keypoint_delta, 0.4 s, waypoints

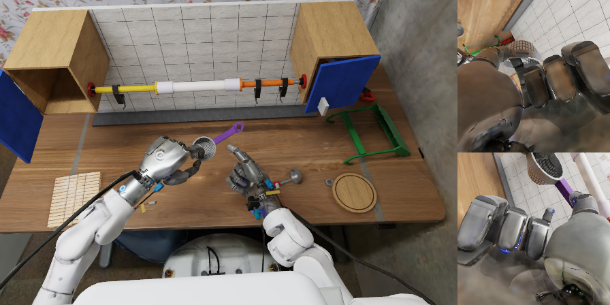R 3 666 419, -74 -37 56, 5 -87 -50, 32, tips -46 -144 240, -43 -184 240, -19 -147 138, 2 -149 134, 22 -156 126. L -74 679 393, 43 76 48, 16 -59 79, 0, tips -63 164 219, -65 173 221, -35 155 128, -17 158 123, 1 165 116. Camera 903, 0 85 52, 100 0 0

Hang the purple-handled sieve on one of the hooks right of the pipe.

R466486519505498508504492500t500500500i500501500r500500500 L500500500500500500500500500t500500500i500500500r500500500
